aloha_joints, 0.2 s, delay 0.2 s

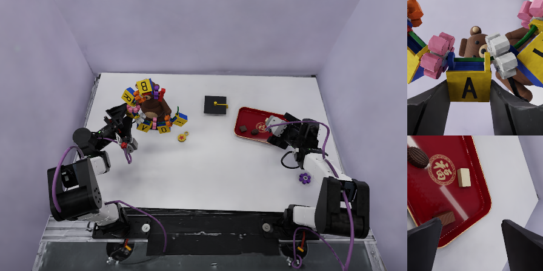R joints -8 74 31 11 -23 -62, 367 -313 108, 83 29 -48, 56 -49 66, 69. L joints 19 85 26 70 66 67, 370 280 222, 67 -74 7, -11 -20 -97, 43. Camera -172 12 949, 52 0 -86, -1 -100 0
[0.328, 1.477, 0.446, 1.224, 1.154, 1.166, 0.49, -0.134, 1.298, 0.544, 0.194, -0.406, -1.090, 0.80]

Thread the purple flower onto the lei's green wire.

[0.328, 1.477, 0.446, 1.224, 1.154, 1.166, 0.00, -0.686, 1.119, 0.393, -0.123, -0.747, -1.022, 0.81]
